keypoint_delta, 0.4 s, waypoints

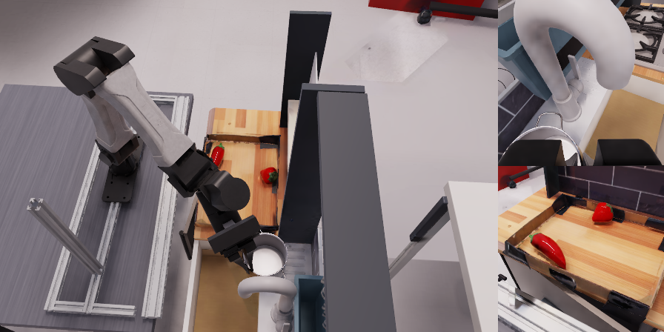R 3 852 280, 43 56 -70, -88 12 -45, 5. Camera 934, 0 85 53, 100 -1 0

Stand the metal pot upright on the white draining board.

R518504498495501497505500502
